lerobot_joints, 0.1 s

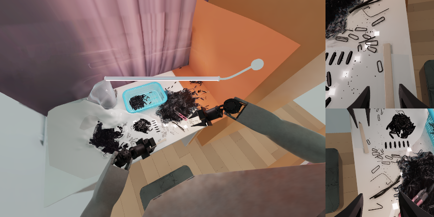R joints 32 -55 -7 125 -8 -12 54, 353 -236 158, 25 71 -66, 97 -18 18, 42. L joints -6 35 -35 -112 -11 17 47, 361 -1 38, 15 -76 -63, -98 -6 -17, 34. Torso joints -298. Base. Head -26 58. Camera 179 27 742, 47 -22 -86, -42 -91 1
{"right_j1.pos": 32.3, "right_j2.pos": -54.5, "right_j3.pos": -6.6, "right_j4.pos": 125.2, "right_j5.pos": -8.2, "right_j6.pos": -12.2, "right_j7.pos": 53.6, "right_grip.pos": 47, "left_j1.pos": -5.6, "left_j2.pos": 35.1, "left_j3.pos": -34.6, "left_j4.pos": -112.3, "left_j5.pos": -11.1, "left_j6.pos": 17.4, "left_j7.pos": 46.9, "left_grip.pos": 37, "t1.pos": -298.0, "forward.pos": 0.0, "left.pos": 0.0, "turn_left.pos": 0.0, "pan.pos": -26.0, "tilt.pos": 57.7}

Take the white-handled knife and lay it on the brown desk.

{"right_j1.pos": 32.3, "right_j2.pos": -54.5, "right_j3.pos": -6.6, "right_j4.pos": 125.2, "right_j5.pos": -8.2, "right_j6.pos": -12.2, "right_j7.pos": 53.6, "right_grip.pos": 47, "left_j1.pos": -5.6, "left_j2.pos": 35.1, "left_j3.pos": -34.6, "left_j4.pos": -112.1, "left_j5.pos": -11.2, "left_j6.pos": 17.3, "left_j7.pos": 46.7, "left_grip.pos": 38, "t1.pos": -298.0, "forward.pos": -0.2, "left.pos": -0.2, "turn_left.pos": 0.0, "pan.pos": -26.0, "tilt.pos": 57.7}
